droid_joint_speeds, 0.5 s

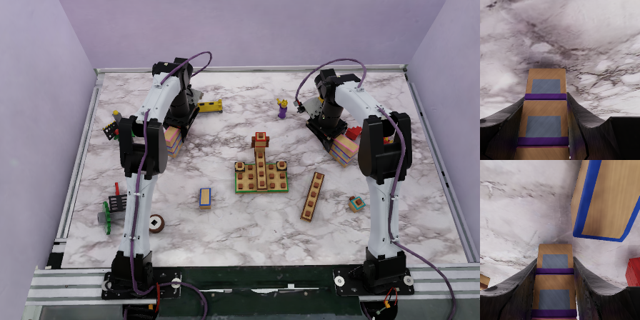R joints 10 134 111 -67 0 -30, 417 -247 18, -1 0 -100, 64 -77 0, 32. L joints -11 146 135 -80 0 11, 450 236 28, -1 0 -100, -36 -93 0, 31. Camera -166 52 944, 50 -1 -87, -1 -100 0

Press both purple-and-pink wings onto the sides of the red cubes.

[-0.08, -0.31, -0.11, 0.07, -0.39, -0.02, 1.00, 0.04, -0.50, -0.58, 0.47, 0.37, -0.02, 1.00]
